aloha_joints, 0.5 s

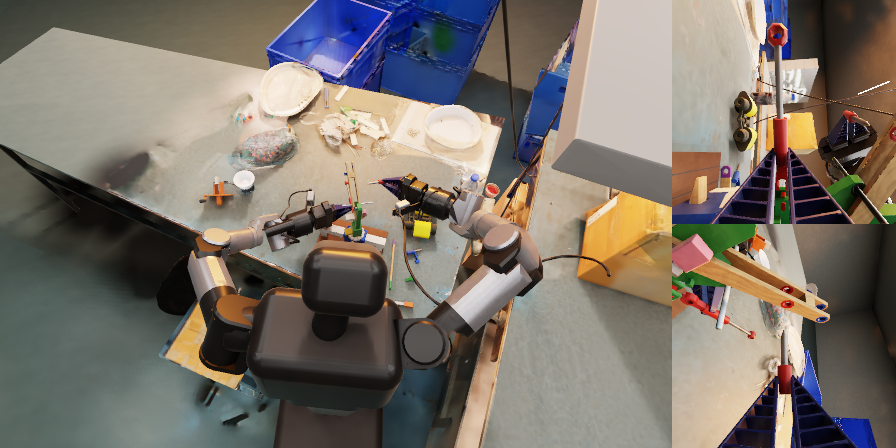R joints 70 -148 -48 -86 124 43 60, 543 -136 244, 46 85 -27, 35 11 93, 13. L joints -64 46 -86 -72 50 -38 -22, 509 -34 132, 49 -87 -1, 0 -1 100, 13. Camera -172 -22 1221, 49 3 -87, 8 -100 1
[-1.122, 0.806, -1.505, -1.253, 0.876, -0.659, -0.376, 0.12, 1.221, -2.575, -0.834, -1.508, 2.162, 0.754, 1.039, 0.13]

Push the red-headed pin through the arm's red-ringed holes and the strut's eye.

[-1.122, 0.806, -1.505, -1.253, 0.876, -0.659, -0.376, 0.00, 1.212, -2.602, -0.827, -1.473, 2.182, 0.777, 1.061, 0.00]
